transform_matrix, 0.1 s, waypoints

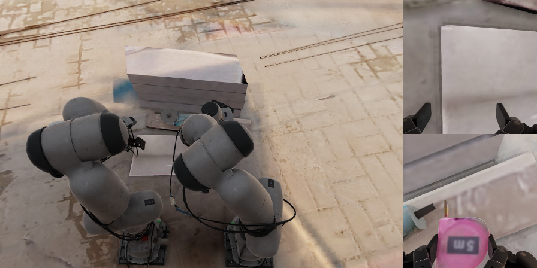R 503 -103 67, 30 -16 -94, -48 -88 -1, 68. L 369 326 57, 0 -26 -97, 0 -97 26, 89. Camera -140 -28 1172, 48 1 -88, 2 -100 0
right matrix: 0.824 -0.479 0.303 0.503 -0.452 -0.878 -0.159 -0.103 0.342 -0.006 -0.940 0.067; gripper: 0.068
left matrix: 1.000 -0.002 0.000 0.369 -0.002 -0.966 -0.257 0.326 0.000 0.257 -0.966 0.057; gripper: 0.089

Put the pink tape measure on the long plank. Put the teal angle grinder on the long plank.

right matrix: 0.826 -0.477 0.301 0.502 -0.449 -0.879 -0.161 -0.104 0.341 -0.002 -0.940 0.067; gripper: 0.028
left matrix: 1.000 -0.007 0.000 0.370 -0.007 -0.967 -0.254 0.326 0.002 0.254 -0.967 0.058
